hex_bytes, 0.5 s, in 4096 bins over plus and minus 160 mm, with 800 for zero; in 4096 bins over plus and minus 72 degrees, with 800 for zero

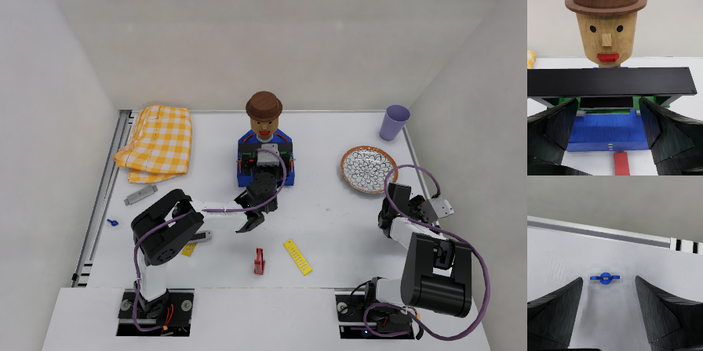R 467 893 366, 86 48 18, 20 0 -98, 67. L -8 756 545, -1 -3 100, 100 0 1, 80. Camera 935, -2 85 53, 100 2 0

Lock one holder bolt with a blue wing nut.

7D77FC85D8008008004AF8008008008008008002B0
